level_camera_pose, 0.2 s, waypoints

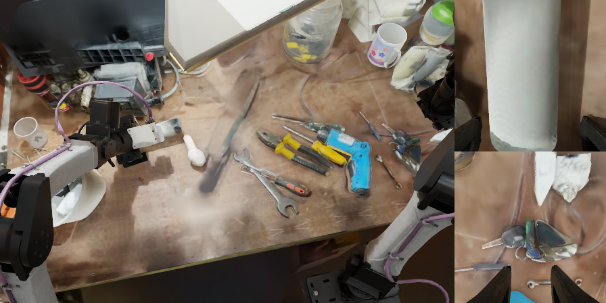R 502 715 441, 26 96 11, 38 0 -92, 30. L -239 826 448, 22 82 53, 31 45 -84, 74. Camera 857, 0 90 45, 100 0 0
R625679360526596511538500408030 L440706362522582553531545416074

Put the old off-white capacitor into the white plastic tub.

R625679360526596511538500408031 L442706363523581554531547417034
